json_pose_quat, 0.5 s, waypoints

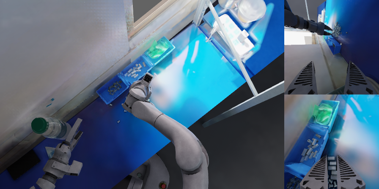R 608 68 21, 45 3 -89, -14 -98 -11, 31. L 281 255 150, 93 0 -37, -37 2 -93, 119. Camera 271 -54 1393, 20 8 -98, 38 -93 0
{"right": {"position": [0.608, 0.068, 0.021], "rotation": [0.036, -0.970, 0.081, -0.227], "gripper": 0.031}, "left": {"position": [0.281, 0.255, 0.150], "rotation": [0.402, -0.578, 0.591, -0.394], "gripper": 0.119}}

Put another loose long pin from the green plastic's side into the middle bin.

{"right": {"position": [0.609, 0.069, 0.021], "rotation": [0.037, -0.970, 0.076, -0.229]}}
